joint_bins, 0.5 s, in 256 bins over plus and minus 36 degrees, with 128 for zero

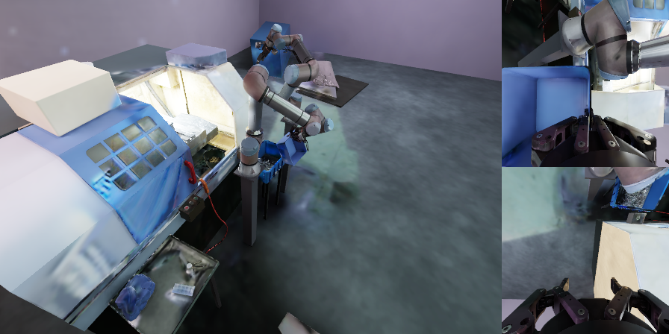R joints 45 -126 111 -95 -70 -42, 378 -444 418, 47 1 -88, -2 100 0, 88. L joints 287 -88 116 -67 -72 -75, -157 112 180, 79 -10 -60, 60 -7 80, 4. Camera -584 1388 1117, 36 -64 -68, -87 -50 0

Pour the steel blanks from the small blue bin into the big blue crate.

128 128 128 128 128 128 255 83 150 118 95 118 151 0
